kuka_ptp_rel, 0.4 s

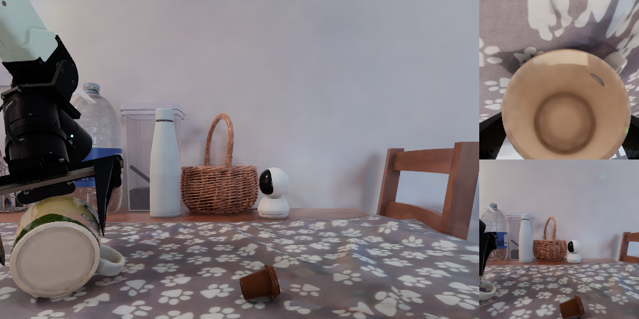R joints -9 121 83 -78 29 -25, 271 -125 54, -46 -42 -78, 44 -87 21, 86. Camera -51 -313 131, 100 0 0, 0 -100 -1

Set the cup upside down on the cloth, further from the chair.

PTP_REL {A1 -4.43, A2 -13.72, A3 -13.21, A4 16.11, A5 -8.04, A6 -9.83}
